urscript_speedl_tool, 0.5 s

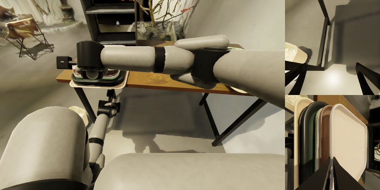R -213 279 435, -38 61 70, 1 -75 66, 4. L -220 629 521, -14 67 73, 98 19 1, 89. Base. Camera 375, 0 71 70, 100 -1 0

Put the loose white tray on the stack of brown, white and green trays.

speedl(in_tool([-0.003, -0.018, 0.019, -0.02, 0.00, 0.00]), a=5) # right
rq_move(255) # right
speedl(in_tool([0.000, 0.000, 0.000, 0.00, 0.00, 0.00]), a=5) # left
rq_move(2) # left
set_base([0.000, 0.000, 0.000])
